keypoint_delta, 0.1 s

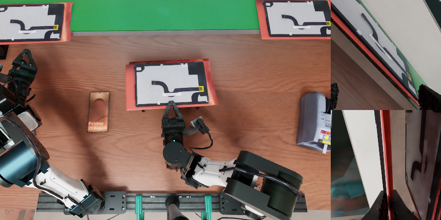R 20 723 268, -7 4 100, -2 100 -4, 7. L -457 708 426, -2 3 100, 63 -77 3, 76. Camera 910, 0 94 33, 100 0 0

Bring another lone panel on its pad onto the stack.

R502514499502513500505500500 L500495502493498499499492500
